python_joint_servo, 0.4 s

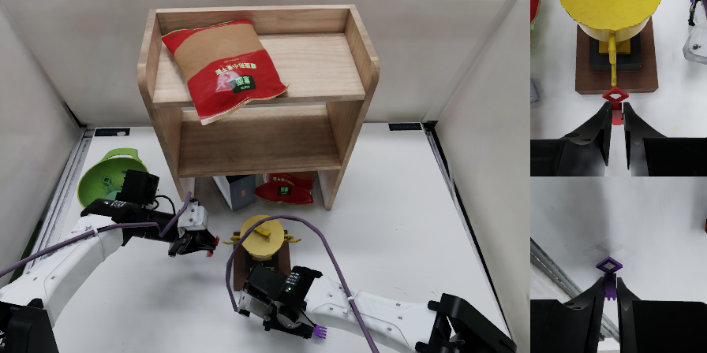R joints 59 98 61 -52 0 -16, 141 -88 32, 1 1 -100, 97 -25 1, 11. L joints -10 91 63 -40 62 66, 294 116 142, 2 -90 -43, -100 -2 0, 11. Camera 0 11 831, 56 -2 -83, -1 -100 2
right.servo_j([1.027, 1.707, 1.065, -0.911, -0.003, -0.286])
right.gripper.move(0.011)
left.servo_j([-0.181, 1.589, 1.092, -0.698, 1.090, 1.151])
left.gripper.move(0.011)

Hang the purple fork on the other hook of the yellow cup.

right.servo_j([0.585, 1.290, 1.003, -0.968, -0.404, -0.798])
right.gripper.move(0.000)
left.servo_j([-0.181, 1.589, 1.094, -0.698, 1.090, 1.151])
left.gripper.move(0.000)
